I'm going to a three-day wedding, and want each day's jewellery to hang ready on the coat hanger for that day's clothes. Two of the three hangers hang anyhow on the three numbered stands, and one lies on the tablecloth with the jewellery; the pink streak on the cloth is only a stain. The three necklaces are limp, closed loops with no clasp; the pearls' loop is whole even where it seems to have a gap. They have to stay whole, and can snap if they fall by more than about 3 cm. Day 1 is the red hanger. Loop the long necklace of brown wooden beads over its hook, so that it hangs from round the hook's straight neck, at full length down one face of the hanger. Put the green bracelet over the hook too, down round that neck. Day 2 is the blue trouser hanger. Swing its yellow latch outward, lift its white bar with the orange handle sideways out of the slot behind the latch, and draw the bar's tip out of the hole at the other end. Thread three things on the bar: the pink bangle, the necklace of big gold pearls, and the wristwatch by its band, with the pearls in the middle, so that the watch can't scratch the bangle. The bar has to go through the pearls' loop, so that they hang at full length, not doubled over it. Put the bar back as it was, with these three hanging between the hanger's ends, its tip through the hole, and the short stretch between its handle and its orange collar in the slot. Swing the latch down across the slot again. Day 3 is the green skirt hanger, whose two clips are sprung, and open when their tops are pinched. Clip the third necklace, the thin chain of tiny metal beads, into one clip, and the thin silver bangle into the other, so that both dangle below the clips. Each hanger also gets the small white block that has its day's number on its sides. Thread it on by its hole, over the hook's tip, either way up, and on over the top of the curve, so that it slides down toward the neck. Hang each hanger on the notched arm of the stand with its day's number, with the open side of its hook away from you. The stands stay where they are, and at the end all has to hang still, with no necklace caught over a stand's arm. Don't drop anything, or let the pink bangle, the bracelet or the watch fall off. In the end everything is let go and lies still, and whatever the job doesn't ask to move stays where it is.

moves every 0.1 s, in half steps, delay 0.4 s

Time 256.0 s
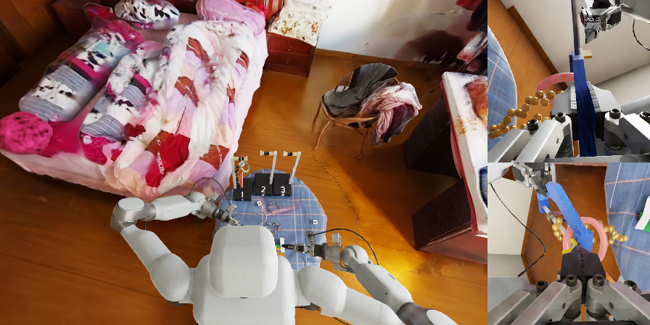C558 R531795322412542522547586521000e624711235 L501799337586511451493406467010e379734335

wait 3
R492506499
R482512498
R481510490
R486508484e504480518
R491508479e502472516 Le507486509
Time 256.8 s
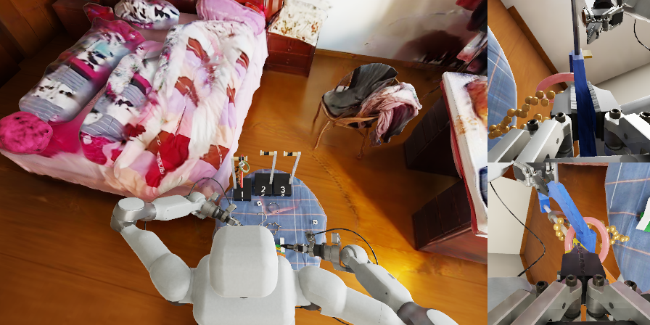C558 R531795322413543523547585521000e624710235 L501799337586511451493406467010e379734335

R491508473 Le507484511
R487508475
R483508478
R477506481
